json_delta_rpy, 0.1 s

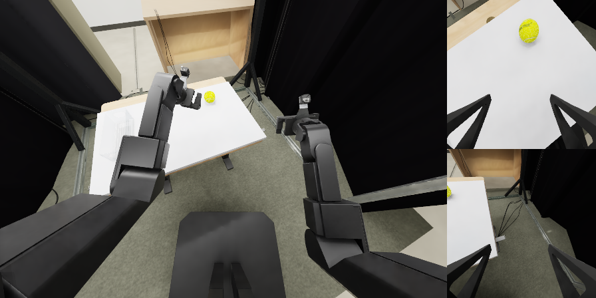R 603 -253 131, 84 -5 -54, 1 -99 12, 99. L 688 181 135, 46 -13 -88, -26 -97 1, 100. Base. Camera 219 26 545, 50 0 -86, 0 -100 1

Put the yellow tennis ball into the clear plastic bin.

{"left": {"grip": 0.99}, "base": {"forward": 5.1, "left": 1.0, "turn_left": -0.4}}
